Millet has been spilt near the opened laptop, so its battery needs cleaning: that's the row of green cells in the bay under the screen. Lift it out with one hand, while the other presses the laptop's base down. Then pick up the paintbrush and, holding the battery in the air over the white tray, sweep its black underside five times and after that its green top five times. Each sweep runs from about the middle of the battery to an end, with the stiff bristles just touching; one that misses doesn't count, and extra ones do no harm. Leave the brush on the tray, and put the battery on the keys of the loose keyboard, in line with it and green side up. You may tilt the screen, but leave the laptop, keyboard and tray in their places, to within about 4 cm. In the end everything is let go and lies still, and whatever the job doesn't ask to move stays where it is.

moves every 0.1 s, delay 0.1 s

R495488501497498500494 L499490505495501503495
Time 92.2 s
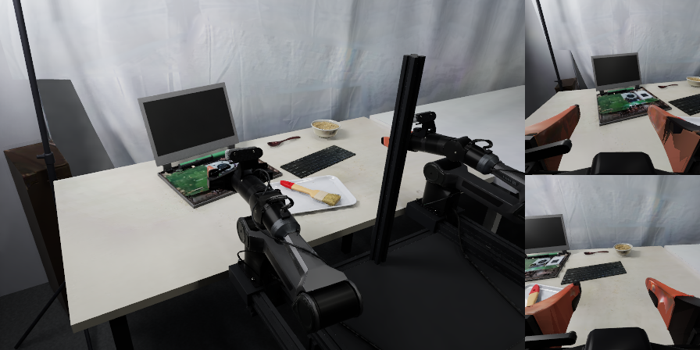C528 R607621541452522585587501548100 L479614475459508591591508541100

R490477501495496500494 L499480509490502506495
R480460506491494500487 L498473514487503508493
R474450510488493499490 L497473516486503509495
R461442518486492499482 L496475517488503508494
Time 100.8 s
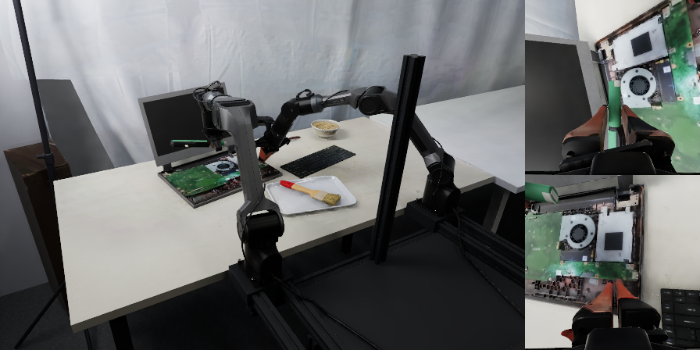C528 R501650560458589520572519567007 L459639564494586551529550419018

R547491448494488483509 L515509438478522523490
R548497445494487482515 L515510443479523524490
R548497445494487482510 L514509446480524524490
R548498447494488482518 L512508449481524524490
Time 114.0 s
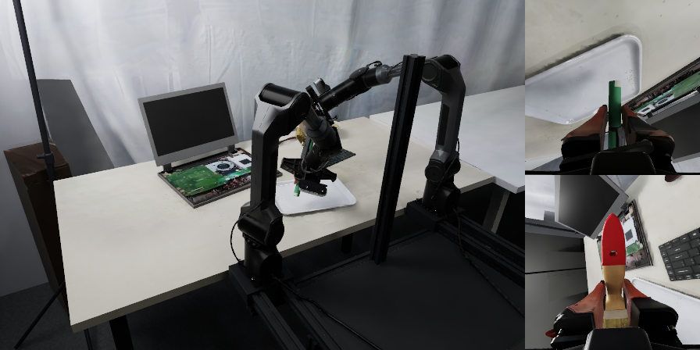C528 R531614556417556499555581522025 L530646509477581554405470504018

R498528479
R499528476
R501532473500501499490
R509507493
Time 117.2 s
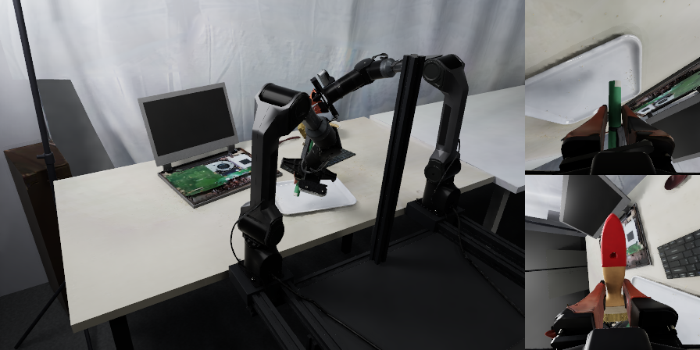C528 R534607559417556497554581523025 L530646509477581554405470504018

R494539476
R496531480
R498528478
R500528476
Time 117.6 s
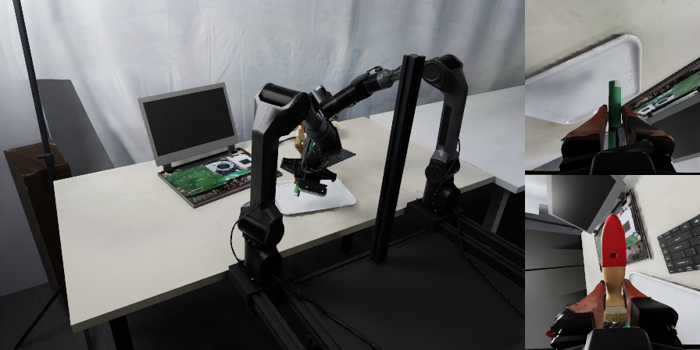C528 R532618551418557497555581522025 L530646509477581554405470504018

R501532472500501499490
R508507493
R516479514
R522458528
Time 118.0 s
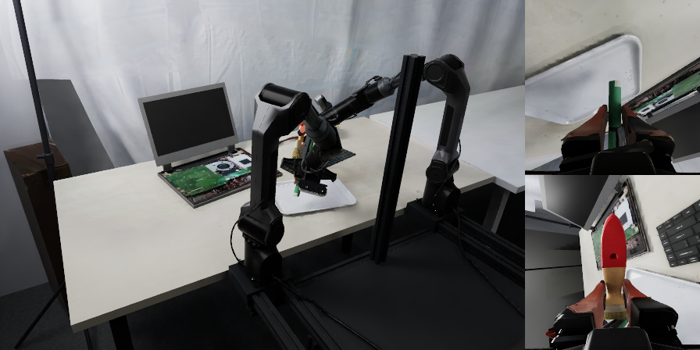C528 R532622546417556498555581522025 L530646509477581554405470504018

R524450534
R525450535
R526452534
R519471522499500497490
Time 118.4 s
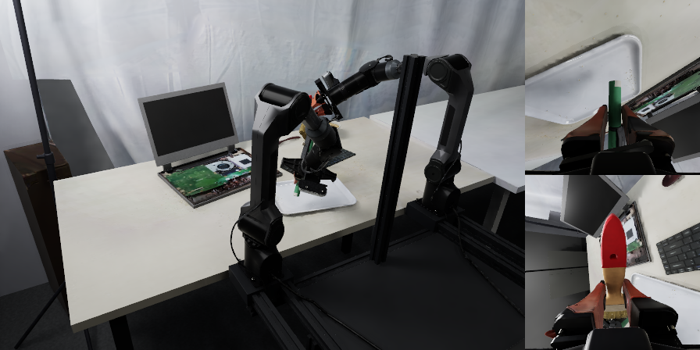C528 R539604558416555499553581523025 L530646509477581554405470504018

R511491511498500497490
R505506504497500497490
R503509502498500497490
R502509503498501497490
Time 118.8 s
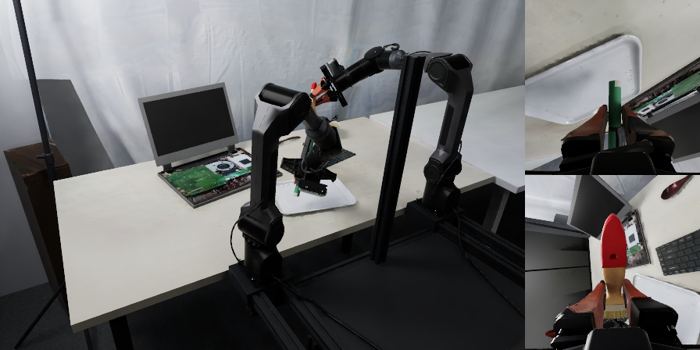C528 R542597561417555498553581523025 L530646509477581554405470504018

R502508504498501498490
R502506503
R501503502
R501501501
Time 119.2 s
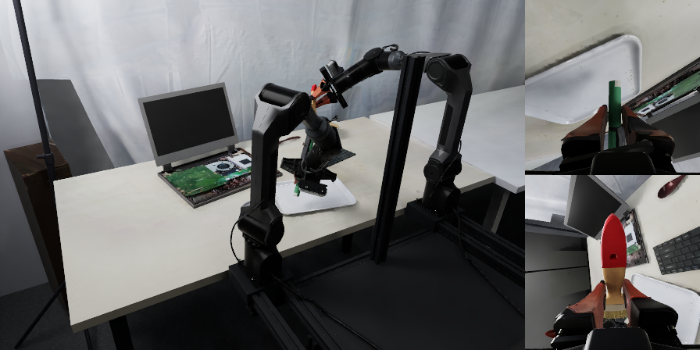C528 R542599562418557497555581522025 L530646509477581554405470504018

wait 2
R499493504502502497490 L505500500499495495490
R497485507504504494490 L510499500497491490490
R491478507507505490490 L518498500496486483490
R487476505508506488490 L523497501494483480490
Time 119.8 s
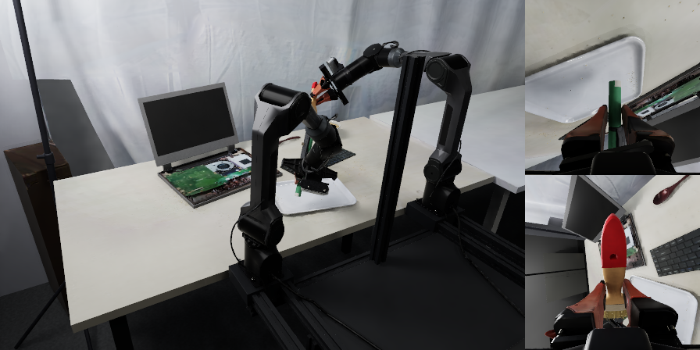C528 R542596564420560501559578522025 L531645509479583551403476499018

R482478500511506487490 L527496501493481476490
R479482498513506486490 L530495501492480474490
R478487492515505487490 L531493502492479474490
R478491488516504487490 L532492504492479473490
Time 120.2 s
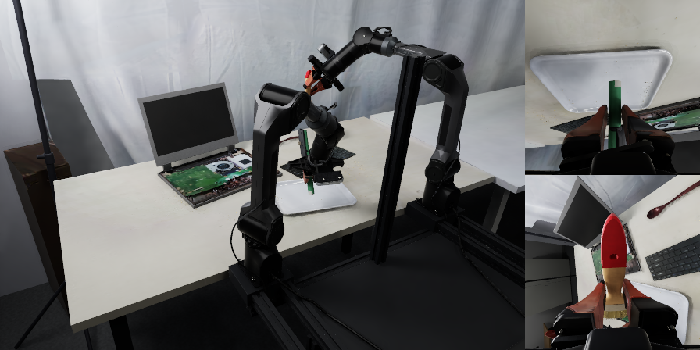C528 R536589564430571513571565528025 L539644509490590542403500477018

R482496484516503489490 L530491505492479474490
R485498482516502491490 L527491506493480475490
R491501480515500493490 L524491505494483479490
R496500481514499496490 L521492506495485481490
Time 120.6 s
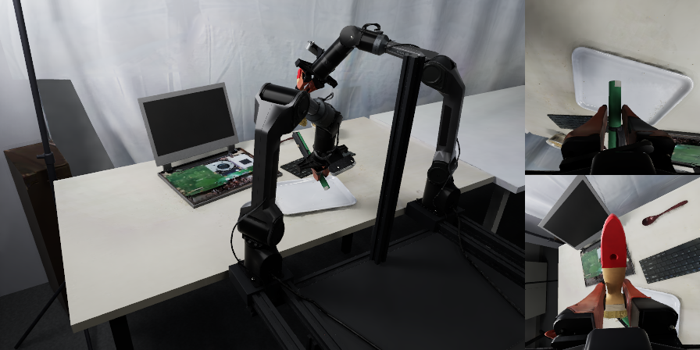C528 R530589557441577525580549536025 L546641510506594534413522455018

R499498488510500499490 L515494505497490488490
R500496495506500501490 L510496504499495493490
R499495499504500502490 L507497504500498496490
R499495500503500502490 L506498503
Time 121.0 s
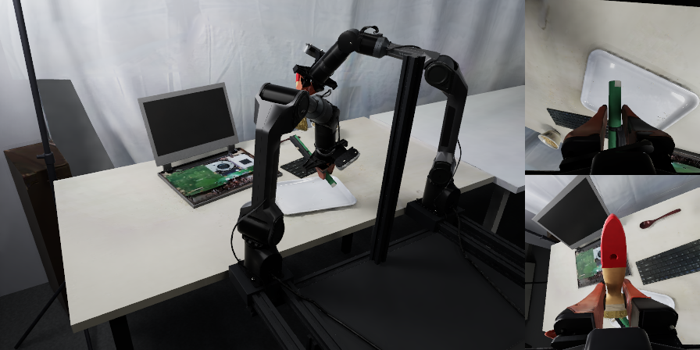C528 R530590553445577532581542540025 L550640511513594531421529445018

R498495499502499502490 L505498503
R498495499502499502490 L505498503
R499496499 L505498503
R499497499 L504498503
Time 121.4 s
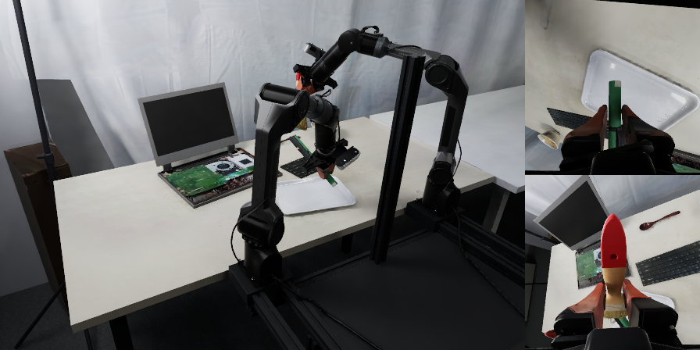C528 R530590554444576533581542540025 L550640511514594531422529445018

L502499502
L501499501
hold
hold
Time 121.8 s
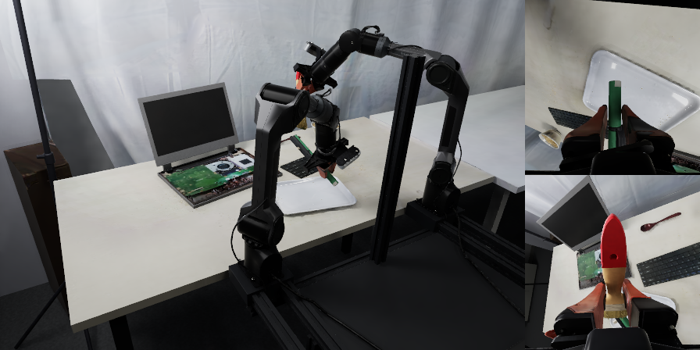C528 R530589554443575533581543541025 L551640511515594531422530445018

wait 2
R509507490500500502490
R518514481500500503490
R515512483
R514516483
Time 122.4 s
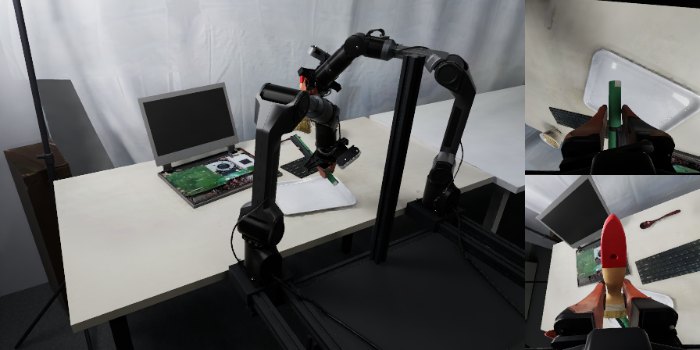C528 R534592550442575533580543542025 L551640511515594531423531445018

R515521483
R519529480
R515523484
R514523484500501502490
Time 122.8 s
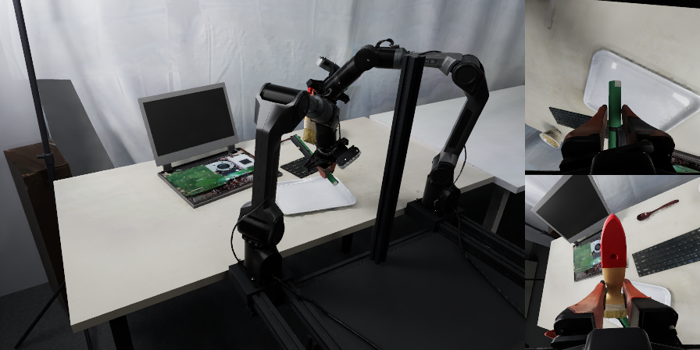C528 R539599544442574533579543542025 L551640511515594531423531445018

R515524483502502503490
R518529481503503503490
R513521486502503503490
R492497507501502502490
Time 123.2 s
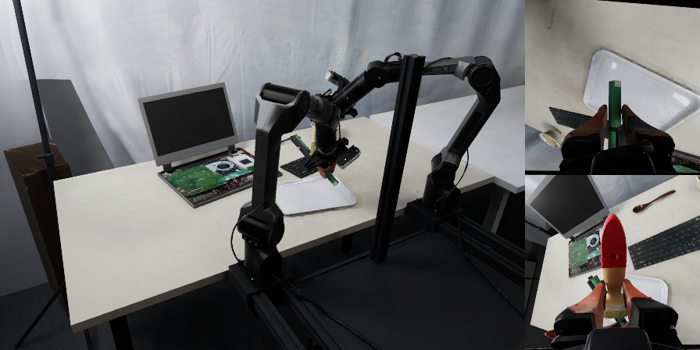C528 R545608537441572536579544543025 L551640511515594531423531445018

R473477525501501502490
R461465536
R459463539500502501490
R460465539
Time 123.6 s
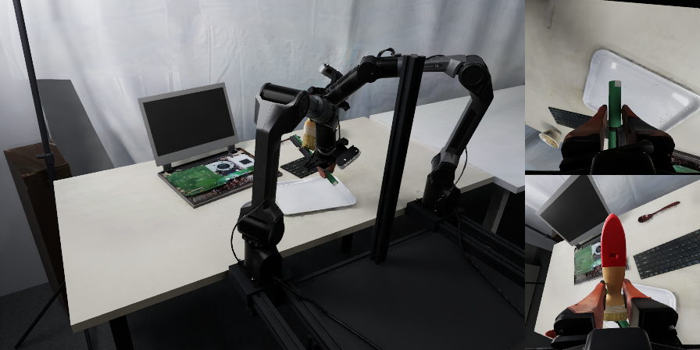C528 R537600544439569538578545543025 L551640511515594531423531444018

R461467538499502499490
R487483517
R512499495
R530510480497500498490
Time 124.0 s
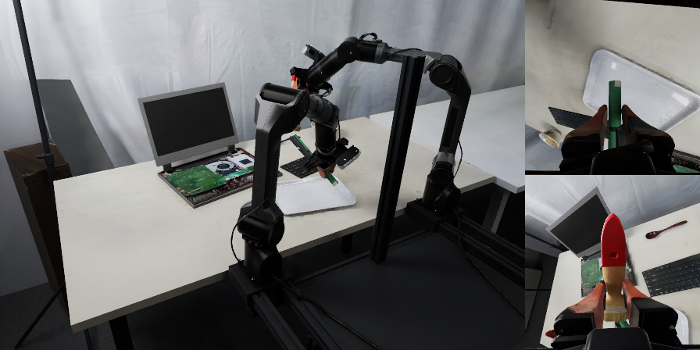C528 R527591554439568540578545543025 L551640511515594531423531444018

R525509482497500498490
R520514482
R517522481
R519530478
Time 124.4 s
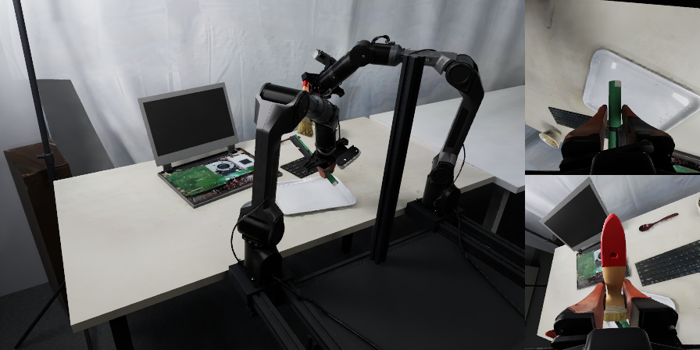C528 R536594548440570538579544543025 L551640511515594531423531444018

R515524484
R514523484500502502490
R515524483501502503490
R519528481501503503490
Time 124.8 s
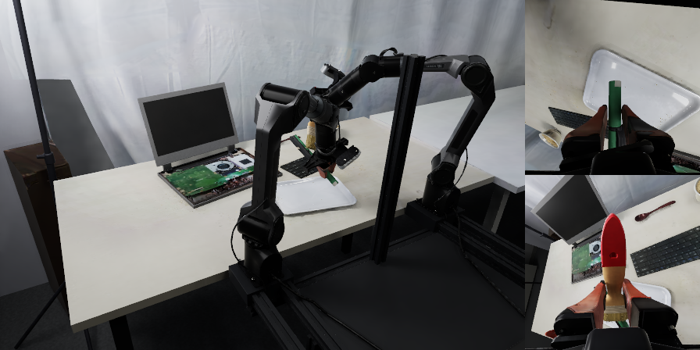C528 R542603541440570538579544543025 L551640511515594531423531444018

R513521486501502502490
R492497507
R473478524501502501490
R462466536501502501490
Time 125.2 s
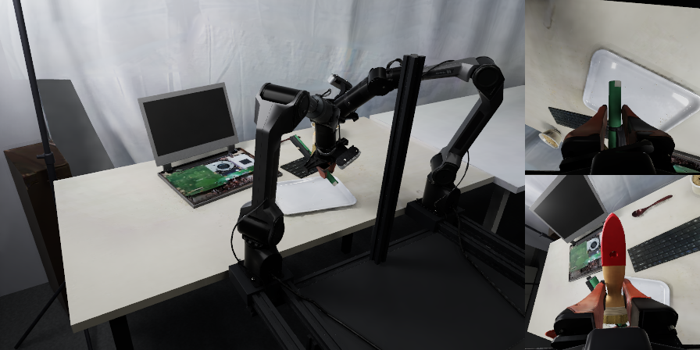C528 R543607539439568541579545543025 L551640511515594531423530444018

R459463539501502501490
R461465540
R461467539500502499490
R487483517
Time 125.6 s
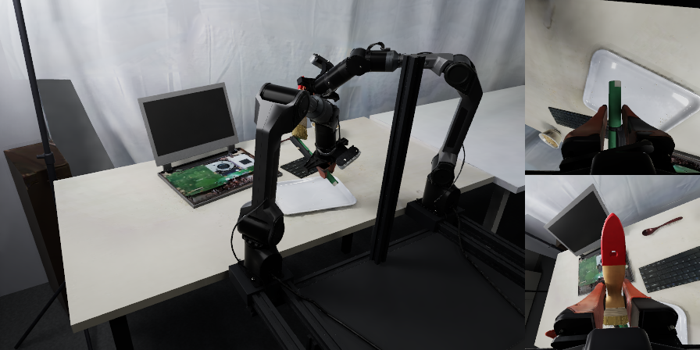C528 R529594551438565543578545543025 L551640511515594531423530444018

R512499495498501498490
R530511480497500498490
R525509483497501498490
R520515483
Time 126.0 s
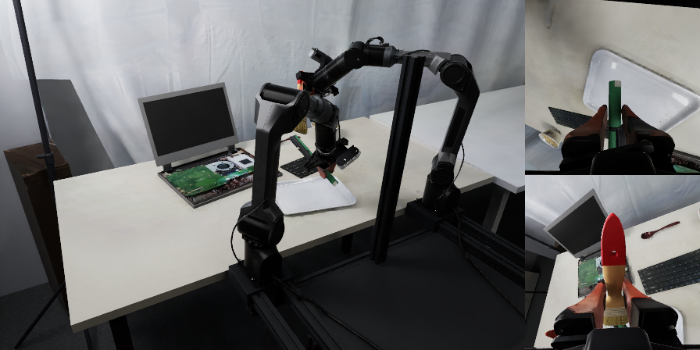C528 R532593551439567543579544543025 L551640511515594531423530444018

R518522482
R520530479
R515524484
R515523484
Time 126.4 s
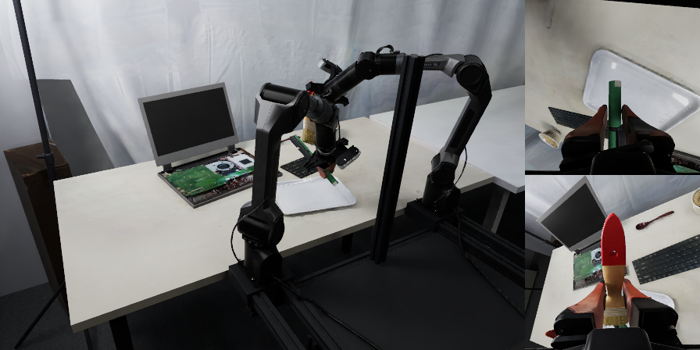C528 R539600545440568543580543542025 L551640511515594531423530444018

R516524482501501502490
R519529480501502503490
R513521486500502502490
R492497507501502502490
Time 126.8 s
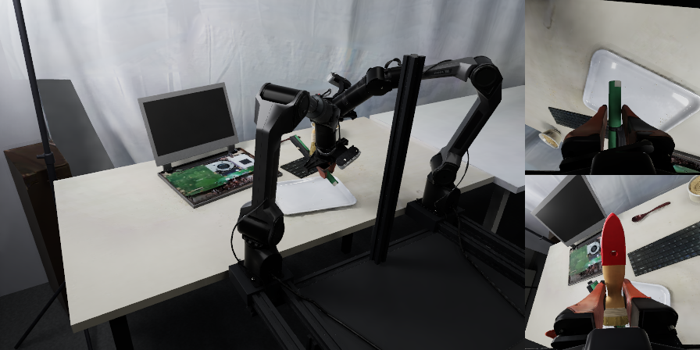C528 R544608538440567544579544542025 L551640511515594531423530444018

R474478525
R462466536502501501490
R459463540501502501490
R460465540
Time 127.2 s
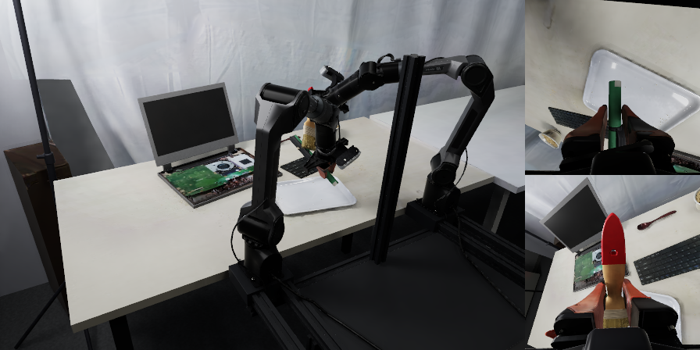C528 R536601545438563546578545543025 L551640511515594531423530444018

R461467540500502499490
R487484518
R512500496498501498490
R530511481497501498490
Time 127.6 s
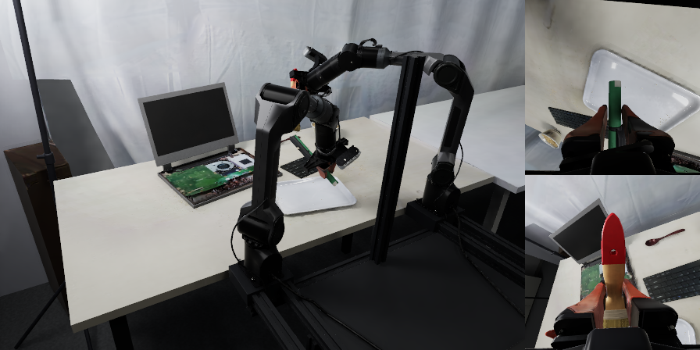C528 R526591554438562547578545544025 L551640511515594531423530444018

R526509483497501499490
R521515483
R518522482
R520530479
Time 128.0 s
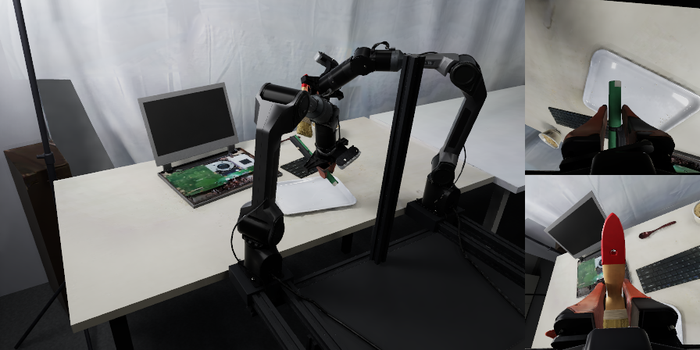C528 R535595549439564546579544543025 L551640511515594531423530444018

R515524484
R515523484
R516524482500502501490
R519528480501503502490
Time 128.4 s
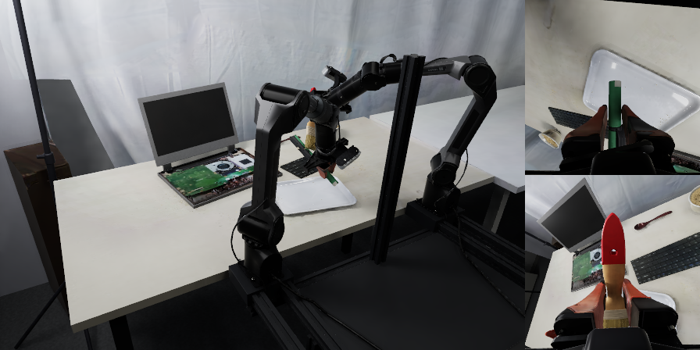C528 R541604542439564547579544543025 L551640511515594531423530444018

R514521486500503502490
R493498507501502502490
R474478525
R462466536502501501490
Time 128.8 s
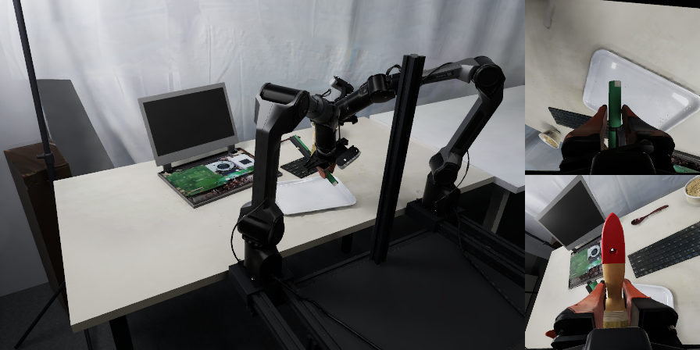C528 R543608539439562548579545542025 L551640511515594531423530444018

R459463540
R460465541501502500490
R461467541
R487483518
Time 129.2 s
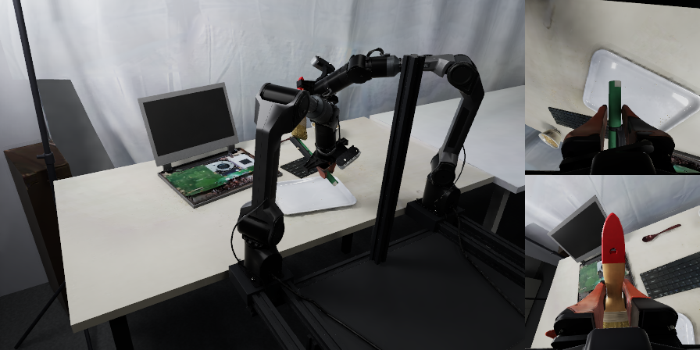C528 R528595552437559550577546544025 L551640511515594531423530444018

R513499496498502498490
R530511481497502498490
R526510485497502498490
R522516484
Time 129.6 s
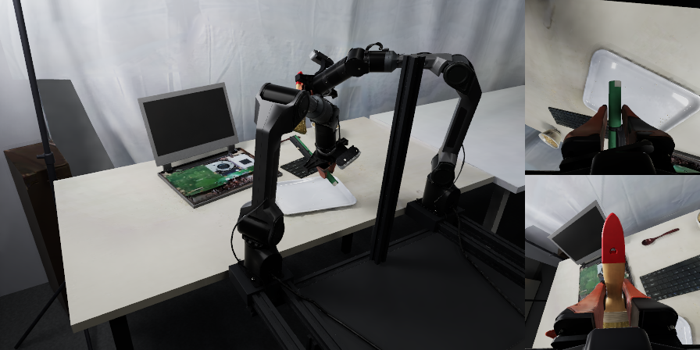C528 R530593552438560550578545543025 L551640511515594531423530444018

R520524483
R522531480
R516524484
R515523484
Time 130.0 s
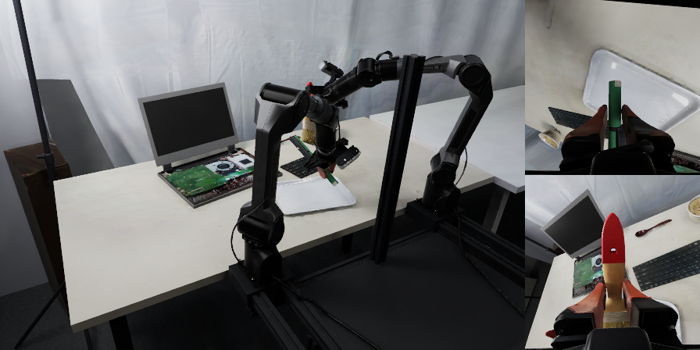C528 R538601546439562550579544542025 L551640511515594531423530444018

R516524482501502502490
R519529480501502502490
R514521486501502502490
R493497507
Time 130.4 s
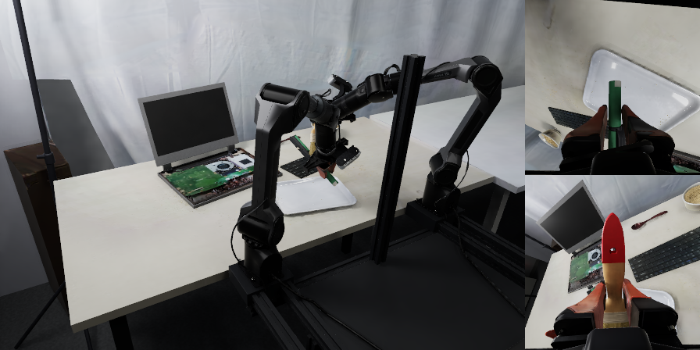C528 R544608539439560551579544542025 L551640511515594531423530444018

R474478525502502501490
R462466536
R459463540501502501490
R460465541501502500490
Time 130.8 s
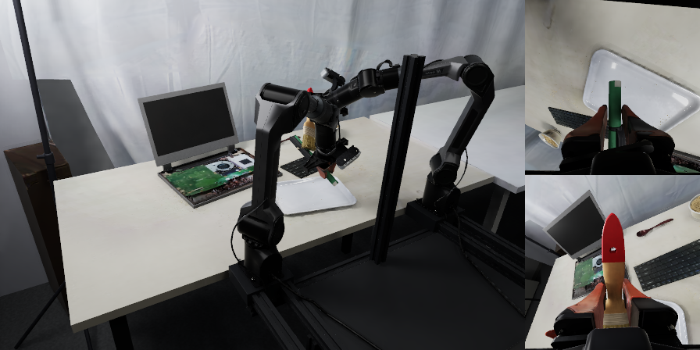C528 R535601545437557553578545543025 L551640511515594531423530444018

R461467541501503499490
R487483520
R513500498498502498490
R531511482497502498490
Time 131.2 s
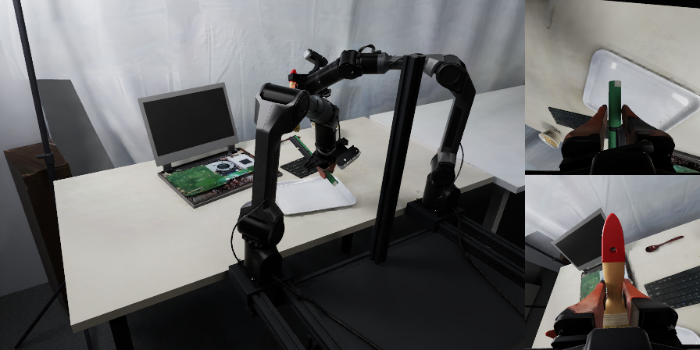C528 R525592555437555555578545544025 L551640511515594531423530444018

R527510484497502499490
R522516484
R520523483
R521531480
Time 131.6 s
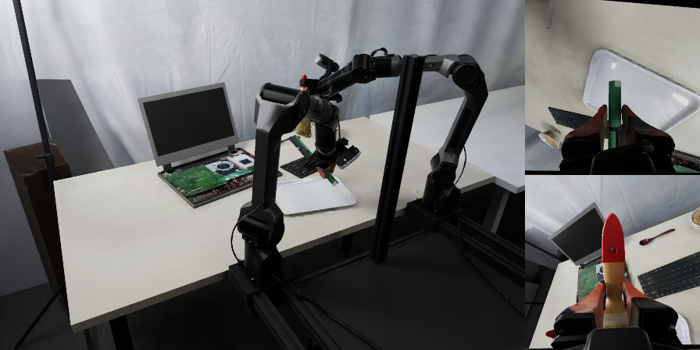C528 R534595549438557554579545543025 L551640511515594531423530444018

R516524484
R516523485
R517524483
R520529480501502501490
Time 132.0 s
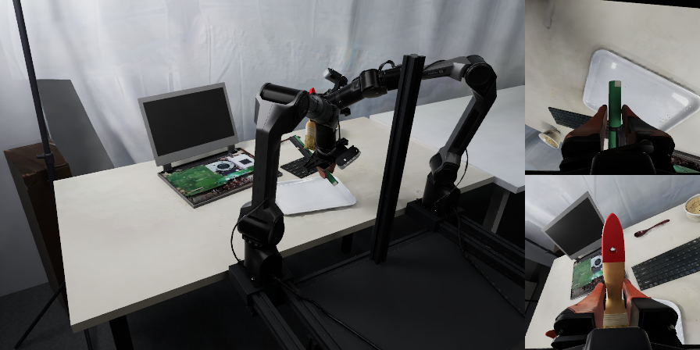C528 R540604543439557554579544543025 L551640511515594531423530444018

R514522486
R494498507501503501490
R476478527502503501490
R464466539502503501490
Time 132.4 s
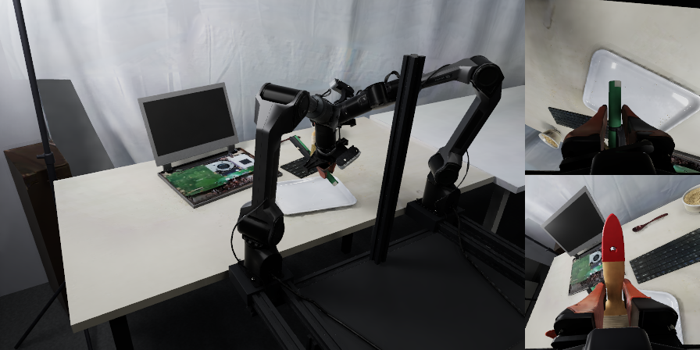C528 R542608540438556555578545543025 L551640511515594531423530444018

R460463542502502501490
R459464541
R459465540501502500490
R474479528
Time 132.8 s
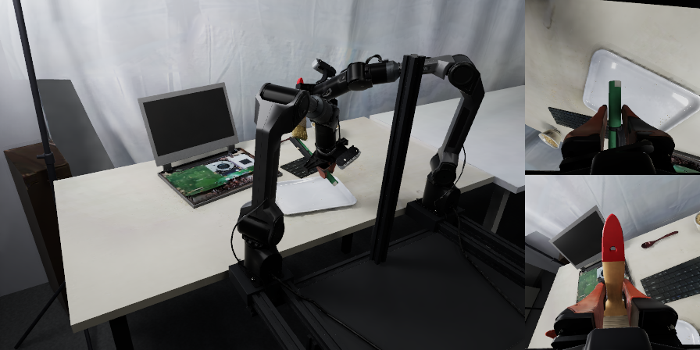C528 R528595552437552557577546544025 L551640511515594531423530444018

R490493516499503498490
R500503507498502498490
R502505505498502498490
R501504505
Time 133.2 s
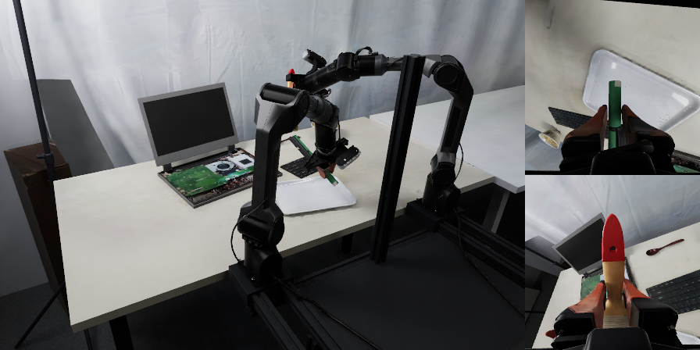C528 R523591557437552558578545544025 L551640511515594531423530444018

R501503504
R501502504
R501501502
hold
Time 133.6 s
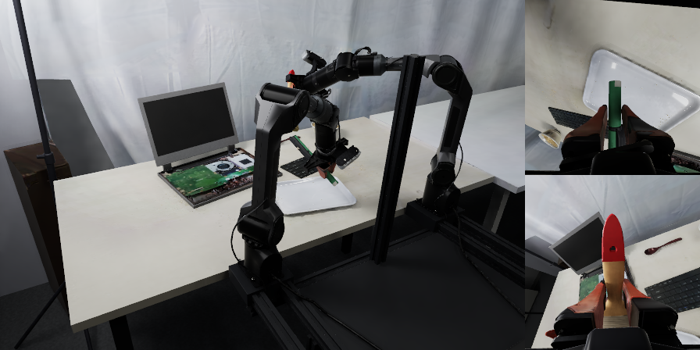C528 R523592557439554558579545542025 L551640511515594531423530444018

hold
hold
R512501491
R524503482
R534504475500501499490
